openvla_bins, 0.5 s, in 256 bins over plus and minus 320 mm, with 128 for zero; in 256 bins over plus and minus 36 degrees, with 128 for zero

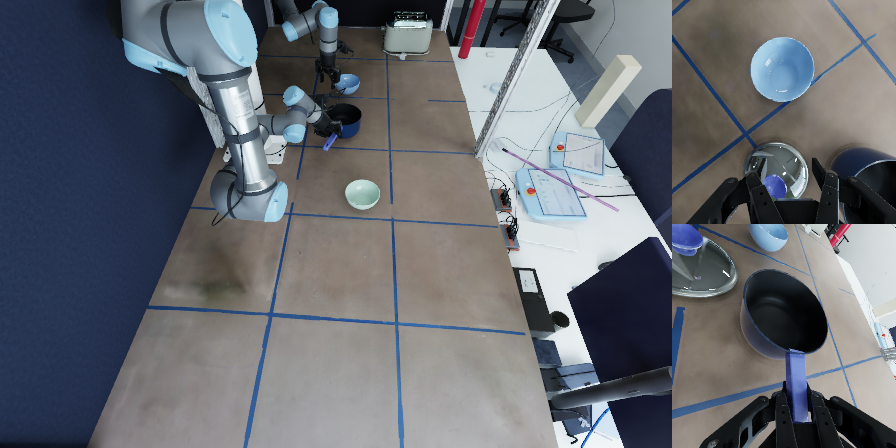R 6 -389 1402, 55 27 79, 83 -10 -54, 28. L -41 -681 1544, -4 54 84, 74 58 -34, 71. Camera 987, -1 -58 -82

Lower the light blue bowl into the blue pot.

128 128 128 128 128 128 0 167 112 139 136 120 133 128
